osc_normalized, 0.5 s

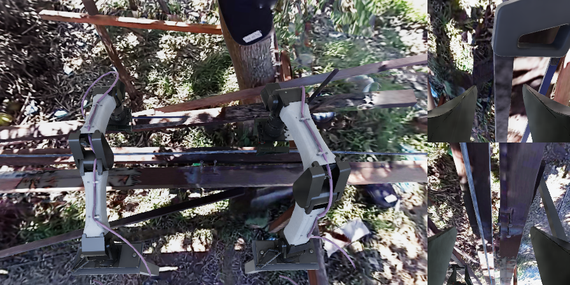R 340 -216 950, 4 -3 -100, -100 1 -4, 86. L 532 326 800, 13 20 -97, 98 10 15, 53. Camera -96 -25 1648, 53 -4 -84, -2 -100 3

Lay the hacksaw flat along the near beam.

[0.000, 0.000, 0.000, 0.000, 0.000, 0.000, -1.00, 0.007, 0.001, -0.082, -0.008, -0.015, 0.003, -0.20]
